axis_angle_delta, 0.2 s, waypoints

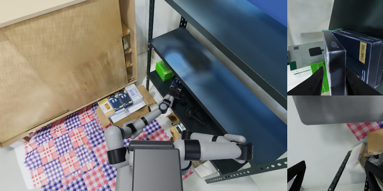R 77 -225 441, -43 -1 -90, 89 -15 -43, 89. L 572 -207 483, 80 -43 -43, -38 21 -90, 31. Camera -174 29 1640, 51 1 -86, 3 -100 1

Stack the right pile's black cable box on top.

right position: 0.0 0.0 0.0; rotation: 0.09 0.99 -0.09 0.1
left position: 0.2 0.0 -0.9; rotation: 0.26 0.96 -0.04 2.1; gripper: 3.7
